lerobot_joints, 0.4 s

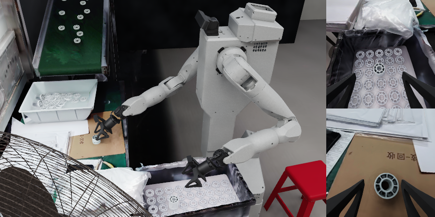R joints -34 -8 47 69 -50 -34 -34, 759 63 60, 76 15 -64, 19 -98 1, 66. L joints -47 13 40 -125 20 34 27, 286 509 110, 80 2 -60, 2 -100 0, 85. Camera 492 1589 1279, -7 -82 -56, -100 9 0
{"right_j1.pos": -34.4, "right_j2.pos": -8.1, "right_j3.pos": 46.6, "right_j4.pos": 68.6, "right_j5.pos": -50.1, "right_j6.pos": -33.8, "right_j7.pos": -34.1, "right_grip.pos": 73, "left_j1.pos": -47.2, "left_j2.pos": 13.4, "left_j3.pos": 39.7, "left_j4.pos": -125.2, "left_j5.pos": 20.4, "left_j6.pos": 34.3, "left_j7.pos": 26.5, "left_grip.pos": 95}

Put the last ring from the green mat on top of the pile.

{"right_j1.pos": -27.8, "right_j2.pos": -12.4, "right_j3.pos": 44.2, "right_j4.pos": 85.3, "right_j5.pos": -52.5, "right_j6.pos": -39.6, "right_j7.pos": -41.5, "right_grip.pos": 88, "left_j1.pos": -47.2, "left_j2.pos": 13.4, "left_j3.pos": 39.7, "left_j4.pos": -125.2, "left_j5.pos": 20.4, "left_j6.pos": 34.3, "left_j7.pos": 26.5, "left_grip.pos": 95}
